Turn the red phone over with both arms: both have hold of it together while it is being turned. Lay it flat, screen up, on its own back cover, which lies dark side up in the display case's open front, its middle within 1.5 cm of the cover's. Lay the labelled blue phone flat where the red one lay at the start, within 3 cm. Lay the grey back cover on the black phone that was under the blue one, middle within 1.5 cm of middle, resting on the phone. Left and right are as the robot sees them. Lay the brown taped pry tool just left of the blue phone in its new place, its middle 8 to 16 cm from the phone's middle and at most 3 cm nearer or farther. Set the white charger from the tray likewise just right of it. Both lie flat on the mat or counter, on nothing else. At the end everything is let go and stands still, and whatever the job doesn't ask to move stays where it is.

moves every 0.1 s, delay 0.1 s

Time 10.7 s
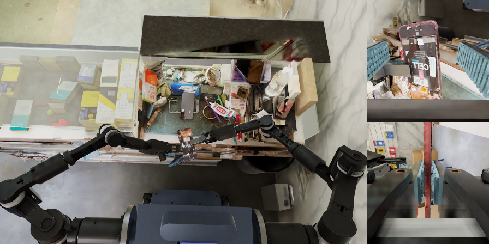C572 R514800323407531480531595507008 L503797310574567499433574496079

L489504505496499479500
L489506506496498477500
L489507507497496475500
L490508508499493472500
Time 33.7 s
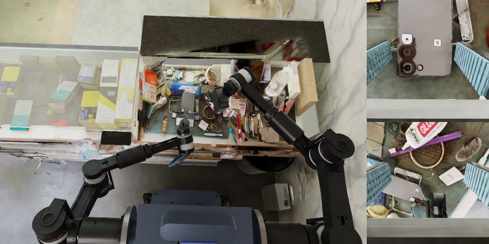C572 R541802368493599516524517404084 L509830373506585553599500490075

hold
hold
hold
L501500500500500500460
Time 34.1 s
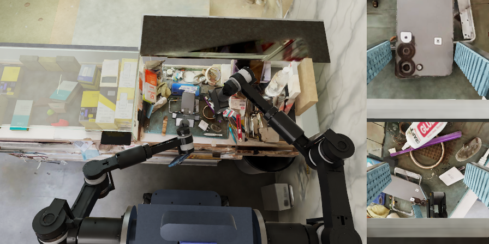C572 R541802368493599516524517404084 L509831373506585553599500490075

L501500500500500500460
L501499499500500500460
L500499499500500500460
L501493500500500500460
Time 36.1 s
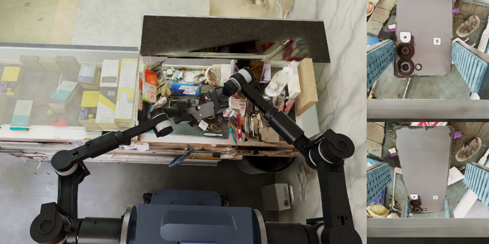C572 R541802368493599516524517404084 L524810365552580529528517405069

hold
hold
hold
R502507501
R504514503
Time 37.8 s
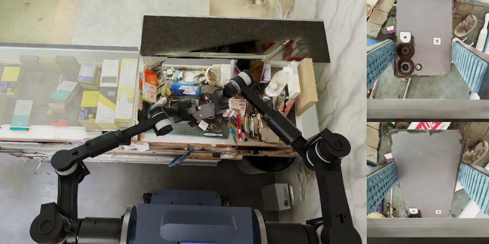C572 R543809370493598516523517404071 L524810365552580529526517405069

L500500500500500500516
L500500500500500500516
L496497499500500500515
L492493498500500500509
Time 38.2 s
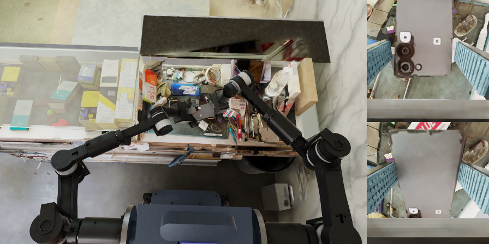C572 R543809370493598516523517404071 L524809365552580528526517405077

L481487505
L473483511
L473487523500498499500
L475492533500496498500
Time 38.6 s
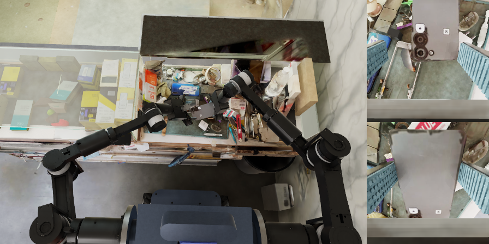C572 R543809370493598516523517404071 L516804368552580529526517405081

L478499541499490494500
L480504547498486492500
L484513548498484491500
L489518548498483490500
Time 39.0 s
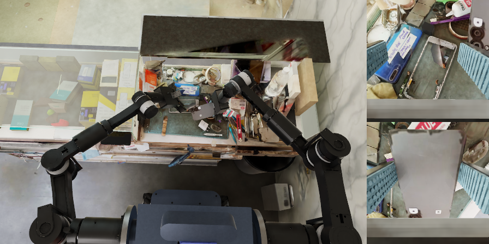C572 R543809370493598516523517404071 L507804387554576536542513410081

L495525542499484490500
L498531537499484491500
L503532523498488493500
L506530513499492495500
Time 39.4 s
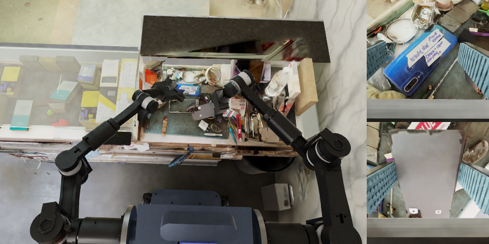C572 R543809370493598516523517404071 L505815404554570547563503422081

L505522506499496497500
L503515501
L502507499
L501502500
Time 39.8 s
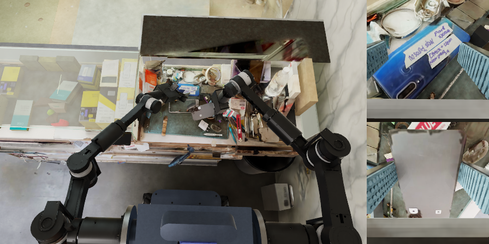C572 R543809370493598516523517404071 L506823407554568549567500426081

hold
hold
hold
hold
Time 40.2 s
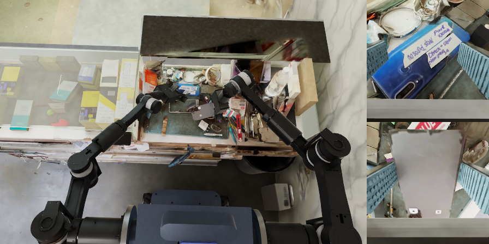C572 R543809370493598516523517404071 L506823407554568549567500426081

L500505499
L500509499
L500511499
L501511500
L501507500
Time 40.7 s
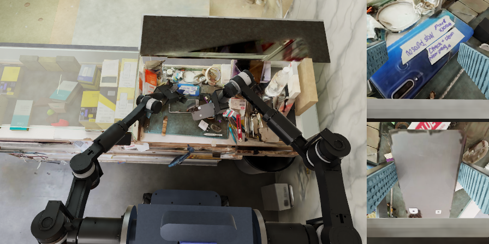C572 R543809370493598516523517404071 L506827407554568549567500426082

L501502500
L500501496500495500500
L500501493500491500500
L500501492502491501500
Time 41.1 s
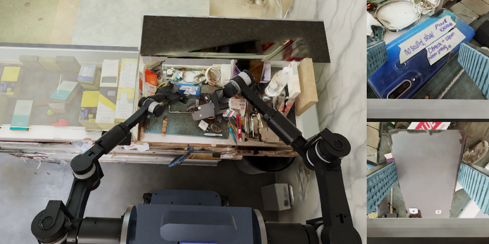C572 R543809370493598516523517404071 L508827405553568551571498430082

L498501493501490501500
L499501493501491502500
L500501493501491501500
L500501492501491501500
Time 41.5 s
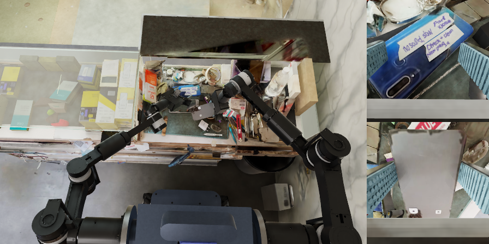C572 R543809370493598516523517404071 L508827402544568559581498442082

L500501493500491501500
L499497496500495501500
L498492499
L496490500500505500500
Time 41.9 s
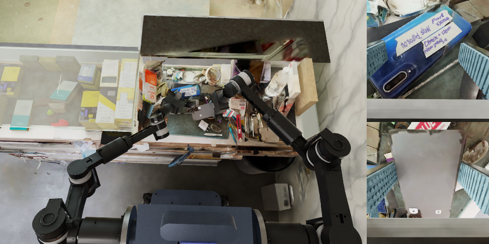C572 R543809370493598516523517404071 L508827400537568563586499450082

L493491501500510500500
L490493501500511500500
L489494501500512499500
L489496501499513499500
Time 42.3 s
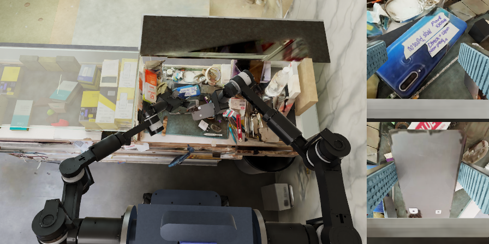C572 R543809370493598516523517404071 L505824400545568557578501437082

L489497502499512499500
L491498501499510498500
L491499501499510499500
L493501501499510499500
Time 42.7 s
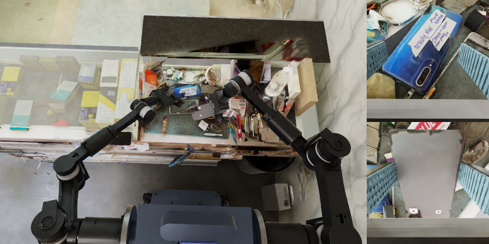C572 R543809370493598516523517404071 L501823400556568548564502423082

L495501501499510498500
L498502500499508499500
L499502500499506499500
L501505499499503499500
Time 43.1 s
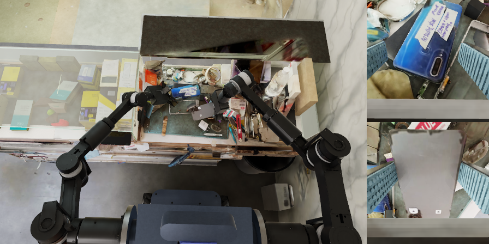C572 R543809370493598516523517404071 L497825401562568539552501415082

L500507501
L500505500
hold
hold
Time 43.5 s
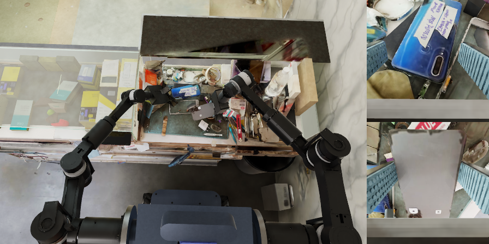C572 R543809370493598516523517404071 L497826401563568538551501414082

hold
L501501502501501501500
L502502503502501502500
L502504502
L501506502501501501500
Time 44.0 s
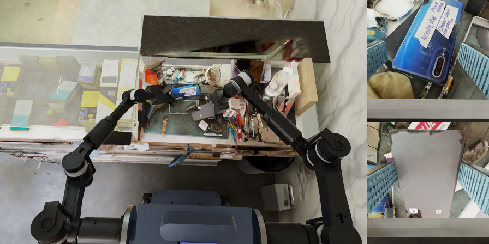C572 R543809370493598516523517404071 L498827402562568538551502414082

L500506501
L501505500
L501503500
hold
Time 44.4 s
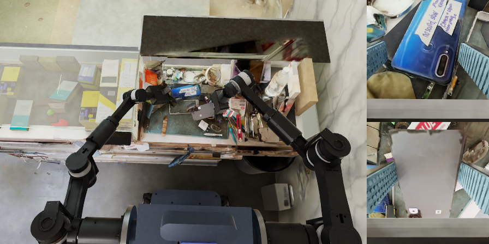C572 R543809370493598516523517404071 L498829402562568539550504414082

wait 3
L500500500
L499501500
hold
hold
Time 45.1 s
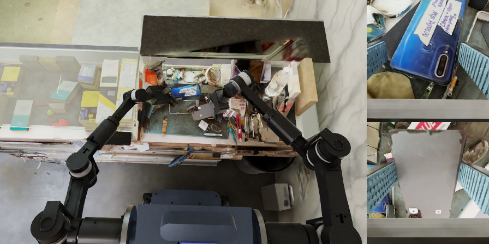C572 R543809370493598516523517404071 L498829402562568539550504414082

hold
hold
L500501500500500500460
L500500500500500500460
L500499500500500500460
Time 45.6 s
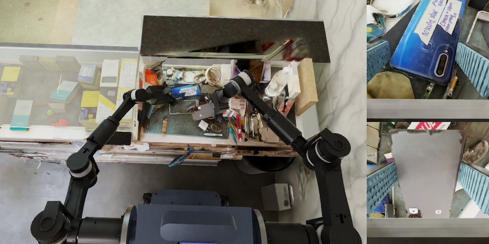C572 R543809370493598516523517404071 L498829402562568539550503414077

L499500501500500500460
L500496499500500500460
L499492498
L497485490
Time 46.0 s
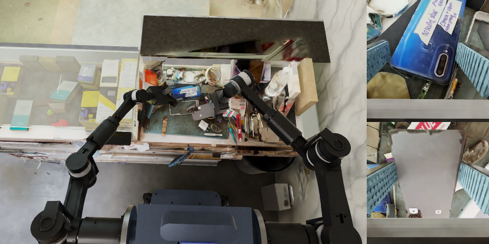C572 R543809370493598516523517404071 L499828401562569538550503413077

L495480483
L496482473
L497486466
L498491471501499501490
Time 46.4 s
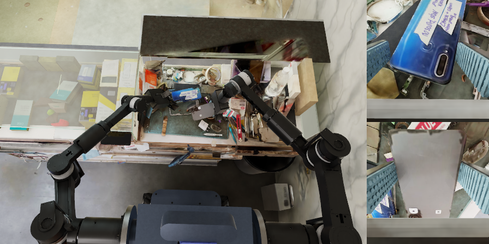C572 R543809370493598516523517404071 L498821392562568538550502413077

L498496480501496501490
L500498481501493500490
L501498479501492500490
L502499477501491501490
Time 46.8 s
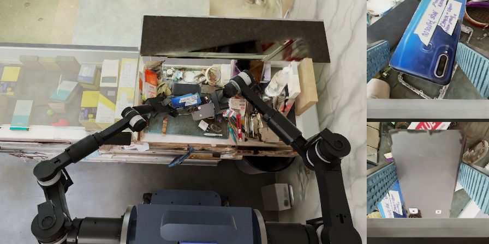C572 R543809370493598516523517404071 L498819382559568543558501418077

L502500476501489501490
L503501472502486502490
L504501469502484502490
L506502463502480502490
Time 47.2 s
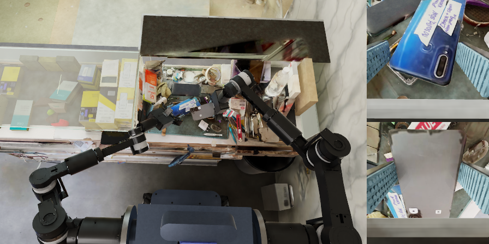C572 R543809370493598516523517404071 L498820371548569554574501433077

L508504459501475501490
L512505457501473501490
L513506458501472501490
L516507461501471500490
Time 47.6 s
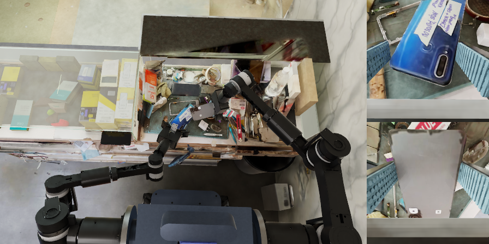C572 R543809370493598516523517404071 L500822355523569569594502466077

L517508463500471500490
L517508472500475500490
L518507481500478500490
L513506491500486500490
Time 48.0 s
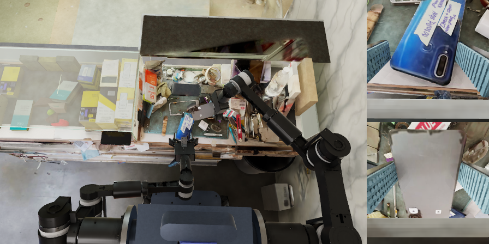C572 R543809370493598516523517404071 L505827342494569572600502506077

L511504496500493500490
L505506499500497500490
L500507500
L500504500
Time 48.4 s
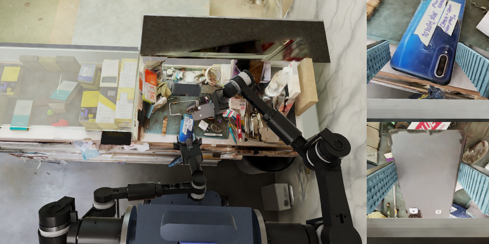C572 R543809370493598516523517404071 L507829340486569571599503517077

hold
hold
hold
L501500499
L501499497
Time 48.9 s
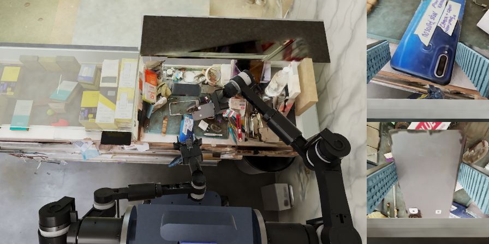C572 R543809370493598516523517404071 L508830340486569571599503517077

L501499498
hold
hold
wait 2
L500500500500500500514
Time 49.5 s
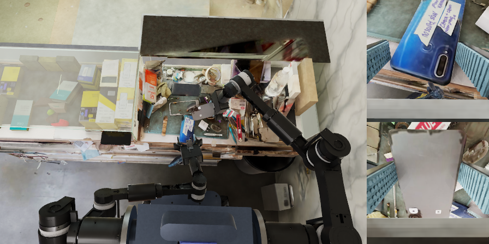C572 R543809370493598516523517404071 L508830339486569571599503517077

L500500500500500500507
L500494500500500500507
L500488500500500500505
L500477504
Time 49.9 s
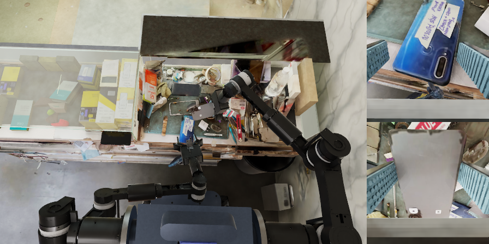C572 R543809370493598516523517404071 L508828339486569571599502517080

L500469508
L500471510500505501500
L501478510500510501500
L500479515499518502500
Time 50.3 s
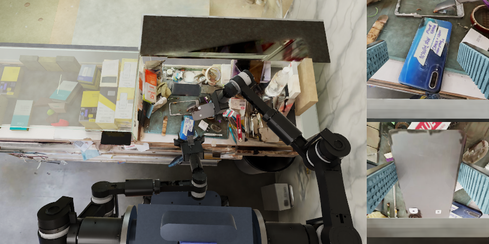C572 R543809370493598516523517404071 L509816342490569572599503511081

L501478518499525503500
L501480521499529504500
L502482522499531504500
L503485522499532504500
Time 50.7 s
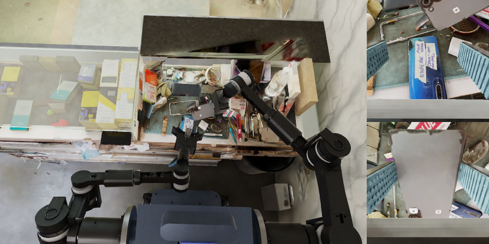C572 R543809370493598516523517404071 L512808349514570570596509472081

L503488522499533504500
L505491522499532503500
L507494521499531503500
L510497519499528503500
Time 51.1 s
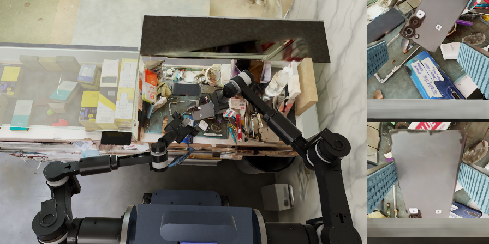C572 R543809370493598516523517404071 L515804357542572555569514429081

L511499517498525502500
L512501512498520501500
L512501509498515501500
L510502504499510501500
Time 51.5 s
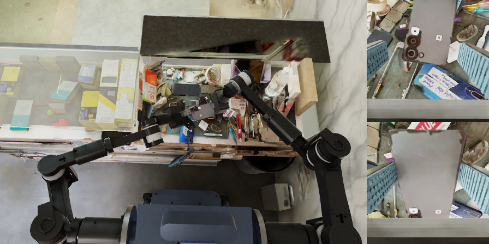C572 R543809370493598516523517404071 L519804363555575537539516409081

L508501503499505500500
L504502501
hold
hold
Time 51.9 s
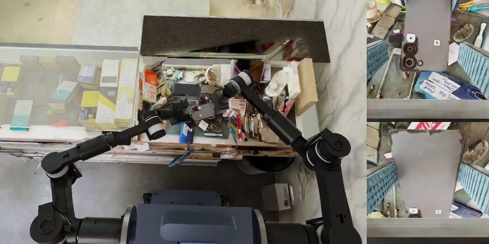C572 R543809370493598516523517404071 L522805364557576532532516406081

hold
L503504501
L506509503
L506512503500499500500
L504513503
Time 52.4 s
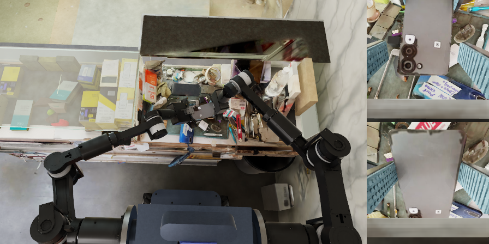C572 R543809370493598516523517404071 L523807365557576532532516407081

L502508501
L501502500
hold
hold
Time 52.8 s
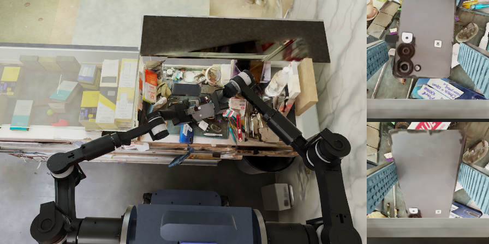C572 R543809370493598516523517404071 L524809365557576533533516407081

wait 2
L499501500500500500460
L499502500500500500460
L499501500500500500460
L500500500500500500460
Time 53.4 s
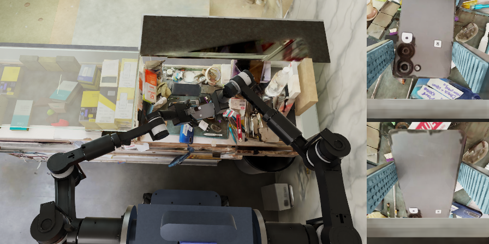C572 R543809370493598516523517404071 L524809365557576533533516407069

L500500500500500500460
L500500500500500500460
R500495499500500500514
R500490498500500500514
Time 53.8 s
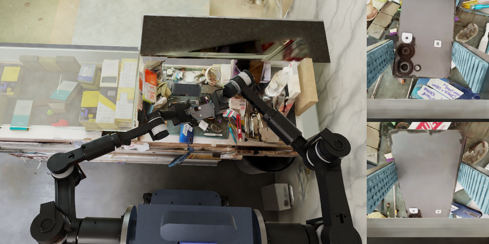C572 R543809370493598516523517404071 L524809365557575533533516407069

R505479493500500500513 L494501500
R511469489500500500508 L489502500
R528466484 L478501509
R540468479 L470500518502501501490
